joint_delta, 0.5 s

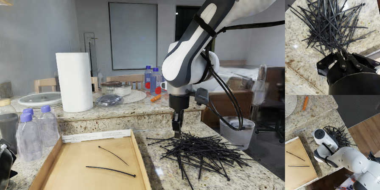R joints 3 1 1 -140 -2 143 -38, 486 24 84, 1 -1 -100, -69 73 -2, 14. Camera 1 412 399, 87 -42 -25, -44 -90 -1

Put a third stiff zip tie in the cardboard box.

R455492453493521495399499
